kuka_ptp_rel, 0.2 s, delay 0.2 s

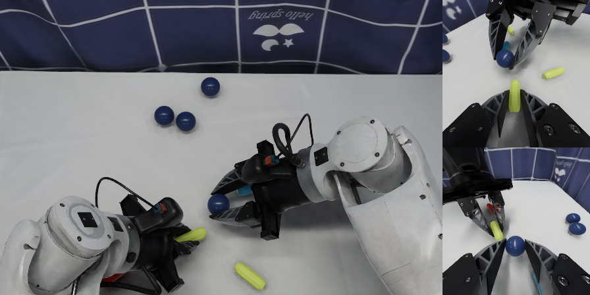R joints -66 -76 70 -74 -17 9 78, 425 9 48, -2 79 -61, 100 2 0, 35. L joints 94 -80 -81 -108 41 39 -71, 375 61 29, 31 -53 -79, -86 -51 0, 18. Camera 104 6 815, 48 1 -88, 1 -100 0

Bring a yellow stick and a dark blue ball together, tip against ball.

R: PTP_REL {A1 0.98, A2 1.18, A3 -2.57, A4 2.00, A5 1.89, A6 -1.07, A7 -2.15}
R: GRIP(20.5)
L: PTP_REL {A1 0.07, A2 0.01, A3 -0.06, A4 -0.02, A5 -0.05, A6 -0.05, A7 0.05}
L: GRIP(3.7)
